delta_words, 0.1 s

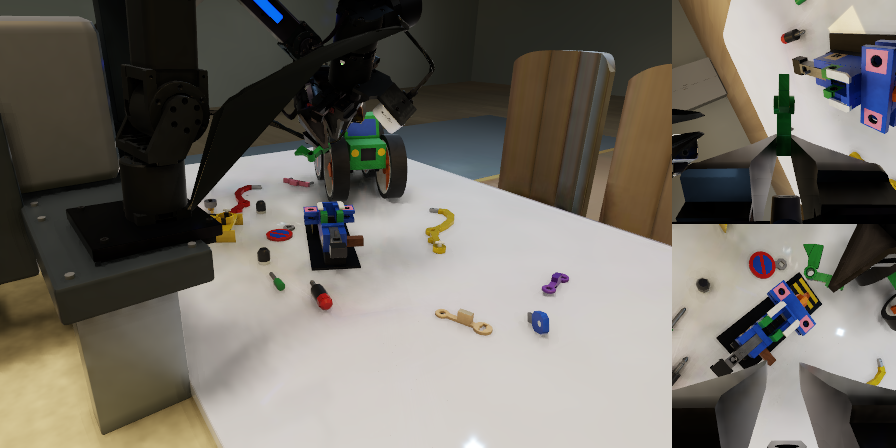R 4 143 748, -14 86 50, 53 -36 77, 22. L -22 200 870, 25 51 -82, 13 82 55, 11. Camera 383, 0 37 93, 100 0 0

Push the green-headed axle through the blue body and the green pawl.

R right 11 down 4 near 28 tipnear 2 cw 1 tipright 7 close 1 L down 6 near 5 tipaway 2 cw 4 tipright 5 close 11
